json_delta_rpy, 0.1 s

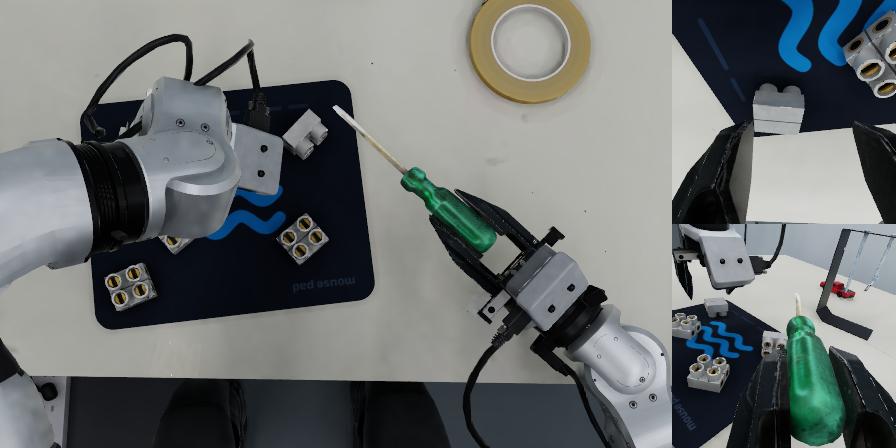R 236 -115 116, 69 72 -5, 72 -68 16, 23. L 291 132 60, 8 29 -95, -99 12 -5, 55. Camera 143 4 728, 14 -4 -99, -1 -100 4

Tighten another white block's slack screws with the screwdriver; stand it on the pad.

{"right": {"grip": 0.00}, "left": {"position": {"x": 1.1, "y": 1.3, "z": -0.2}, "rotation": {"roll": 0.9, "pitch": 0.2, "yaw": -0.4}, "grip": 0.70}}
